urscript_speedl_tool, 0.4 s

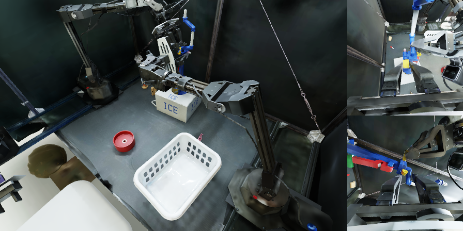R 50 314 667, 65 1 76, -27 -93 24, 29. L 25 331 722, 59 61 -53, -65 -2 -76, 17. Camera 654, 0 73 68, 100 0 0

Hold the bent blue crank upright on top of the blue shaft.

speedl(in_tool([0.003, 0.000, 0.001, 0.00, 0.00, 0.00]), a=5) # right
rq_move(130) # right
speedl(in_tool([0.000, 0.000, 0.000, 0.00, 0.00, 0.00]), a=5) # left
rq_move(255) # left
